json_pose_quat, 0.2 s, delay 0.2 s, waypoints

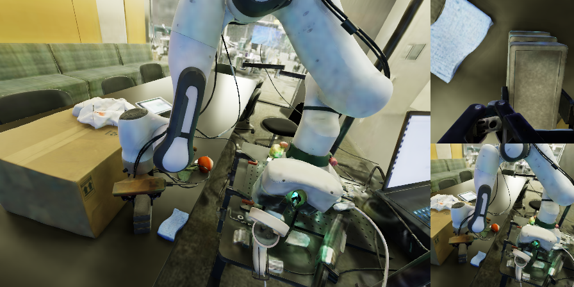R 485 208 80, 0 0 -100, 85 52 0, 53. Camera 202 564 623, 16 -84 -52, -95 -27 16
{"arm": {"position": [0.485, 0.208, 0.080], "rotation": [0.001, -0.489, -0.872, 0.001], "gripper": 0.053}}

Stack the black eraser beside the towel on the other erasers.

{"arm": {"position": [0.485, 0.207, 0.077], "rotation": [0.000, -0.490, -0.872, 0.001], "gripper": 0.077}}
